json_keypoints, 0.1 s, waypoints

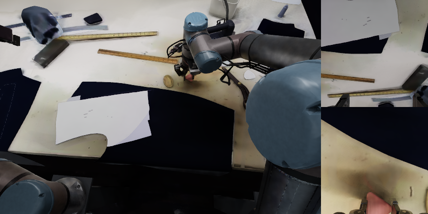R 559 -60 26, 0 -1 -100, -17 99 -1, 35. L 375 442 428, 47 0 -88, 1 100 0, 88. Camera 69 -6 745, 41 8 -91, 8 -100 -6
{"right": {"points": [559.4, -59.5, 146.0, 564.1, -87.4, 26.2, 554.7, -32.9, 25.9]}, "left": {"points": [318.0, 442.0, 533.2, 375.4, 495.7, 427.8, 374.4, 388.1, 427.3]}}

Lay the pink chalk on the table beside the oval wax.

{"right": {"points": [559.1, -60.9, 138.8, 561.2, -71.0, 18.8, 557.7, -51.4, 18.8]}}
